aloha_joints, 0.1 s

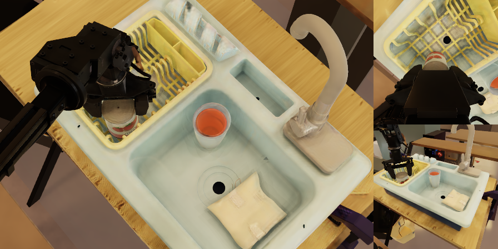R joints 21 -6 23 0 70 -29, 254 96 102, -1 1 -100, 75 -66 -1, 45. Camera 123 -168 733, 26 27 -93, 72 -70 0
[0.367, -0.097, 0.402, 0.008, 1.229, -0.511, 0.87]

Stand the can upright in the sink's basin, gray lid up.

[0.367, -0.097, 0.402, 0.008, 1.229, -0.511, 0.00]
